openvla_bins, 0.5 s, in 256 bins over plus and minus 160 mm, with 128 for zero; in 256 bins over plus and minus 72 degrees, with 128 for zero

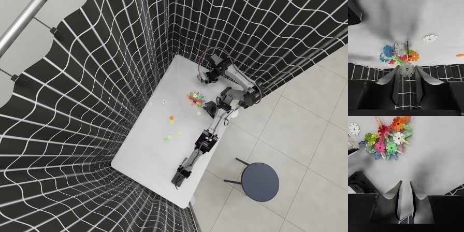R 236 -232 1343, -48 41 78, -39 -89 22, 15. L 223 -69 1362, -33 -5 94, -65 73 -19, 30. Camera 1385, 1 -21 -98

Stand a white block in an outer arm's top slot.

128 128 128 128 128 128 45 128 129 130 128 128 128 0
